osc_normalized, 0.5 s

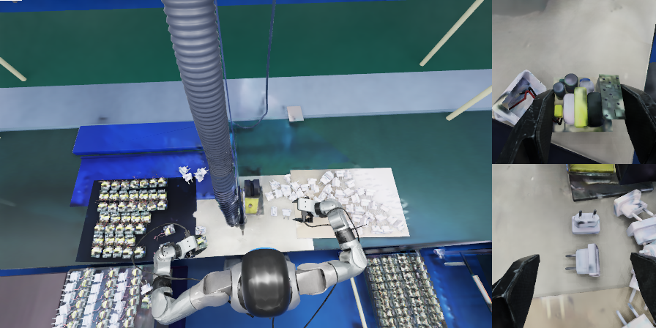R 248 -171 106, 11 70 -71, 99 -16 -2, 69. L 145 233 50, 27 -75 -60, -94 -35 1, 47. Camera 67 52 1064, 39 -3 -92, -6 -100 0

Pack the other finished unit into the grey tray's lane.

[0.001, -0.001, 0.001, 0.000, 0.000, 0.000, -0.70, -0.006, -0.002, -0.001, 0.000, 0.000, 0.000, 0.97]
